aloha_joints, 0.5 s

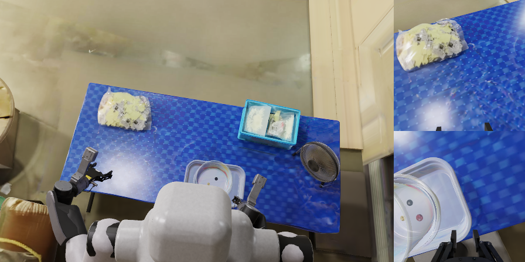R joints -43 1 -8 -114 43 40 -40, 183 -176 127, 30 -1 -95, -44 -89 -13, 26. L joints 31 18 -33 -94 14 19 -57, 269 421 174, 53 -22 -82, -41 -91 -1, 70. Camera 16 5 1548, 31 2 -95, 7 -100 0
[0.545, 0.313, -0.569, -1.648, 0.239, 0.324, -0.994, 1.00, -0.755, 0.011, -0.145, -1.997, 0.743, 0.691, -0.706, 0.37]

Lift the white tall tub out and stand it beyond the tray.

[0.545, 0.313, -0.569, -1.648, 0.239, 0.324, -0.994, 1.00, -0.649, 0.245, -0.362, -2.194, 0.670, 0.887, -0.734, 0.37]
